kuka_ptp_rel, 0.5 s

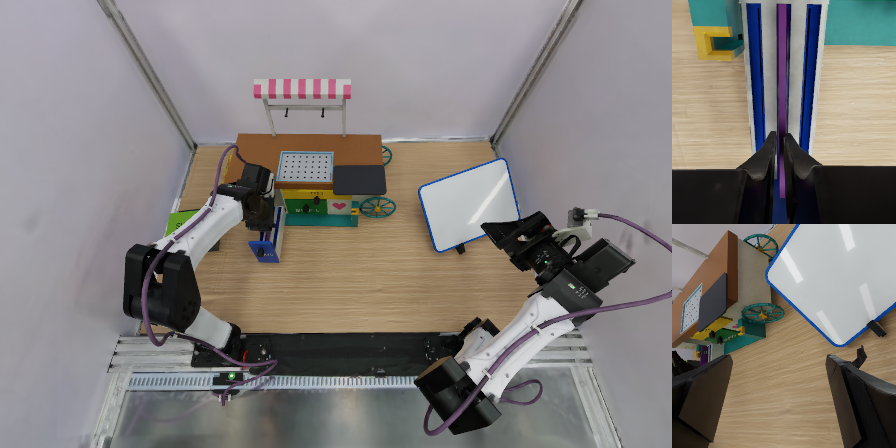R joints -55 40 47 -47 -60 14, 208 -339 253, 93 19 -32, -11 -69 -71, 80. L joints -15 91 66 -42 -6 -12, 328 227 95, 41 -1 -91, -3 -100 0, 5. Camera -116 13 863, 51 2 -86, -1 -100 -2

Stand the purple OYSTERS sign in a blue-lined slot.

R: GRIP(81.3)
L: PTP_REL {A1 0.15, A2 -0.78, A3 -3.93, A4 4.22, A5 0.17, A6 0.54}
L: GRIP(0.0)
